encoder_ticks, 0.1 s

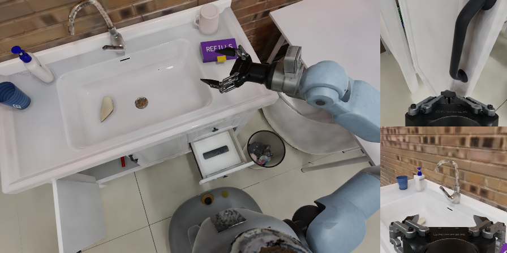R joints 53 17 -51 117 111 -42 6, 515 -96 806, 66 66 -34, 71 -71 0, 103. L joints 109 -36 -63 -59 -34 -23 67, 180 613 210, 57 -43 -70, -60 -80 0, 0. Camera 201 73 1339, 28 -10 -95, -34 -94 0
2654,2246,1466,3382,3311,1573,2115,103,3291,1637,1327,1376,1664,1787,2812,0

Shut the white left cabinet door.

2654,2246,1466,3382,3311,1573,2115,104,3336,1602,1306,1290,1676,1814,2769,0
